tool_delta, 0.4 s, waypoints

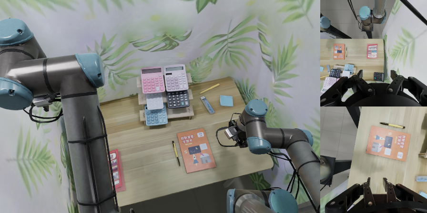R 355 1073 451, -1 100 0, -41 0 91, 42. L -321 664 401, 0 100 0, -97 0 -24, 87. Camera 1201, 0 86 51, 100 0 0

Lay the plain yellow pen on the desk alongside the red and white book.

R462627482500500495499 L501500499500500500501
